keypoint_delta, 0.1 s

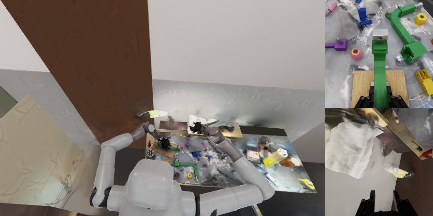R 252 911 615, -34 62 71, -76 26 -60, 35. L 86 1136 542, 66 70 -29, -39 -1 -92, 22. Camera 1193, 2 76 65, 100 -2 0

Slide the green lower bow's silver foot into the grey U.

R500500500497501497503499503 L492501503501500505497500497
